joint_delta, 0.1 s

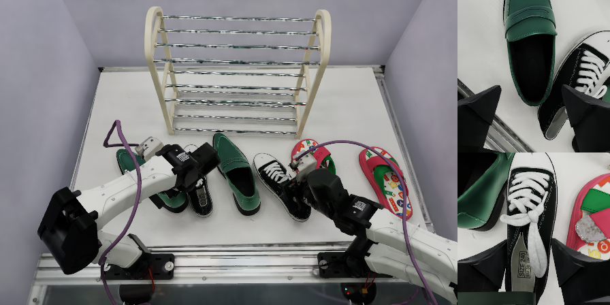R joints 46 47 20 -10 10 7, 198 -135 90, 67 45 -59, 56 -83 0, 62. L joints -46 78 57 -73 -42 -96, 204 222 127, 44 50 -75, 75 -66 0, 87. Camera -169 48 948, 50 0 -87, -1 -100 0

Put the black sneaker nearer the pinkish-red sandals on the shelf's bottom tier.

R501489516508511503459
